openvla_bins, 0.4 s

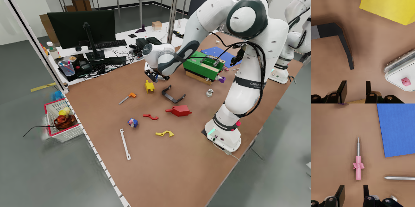R 750 -382 1304, -17 49 86, 90 -28 34, 32. L 79 -196 1042, 34 29 89, -61 -66 44, 32. Camera 752, 7 -67 -74

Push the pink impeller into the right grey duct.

128 128 128 128 128 129 92 114 156 126 127 129 109 92
